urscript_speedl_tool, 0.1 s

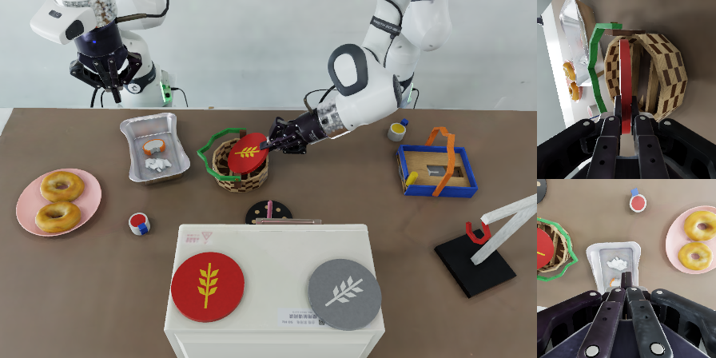R -277 562 611, 0 100 -1, -97 0 -25, 0. L 18 797 690, -80 60 4, 60 80 0, 11. Camera 887, 2 80 59, 100 -3 0

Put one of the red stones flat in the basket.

speedl(in_tool([0.038, -0.070, 0.053, 0.04, 0.09, -0.25]), a=5) # right
rq_move(139) # right
speedl(in_tool([-0.001, 0.000, 0.036, 0.05, -0.04, -0.02]), a=5) # left
rq_move(255) # left
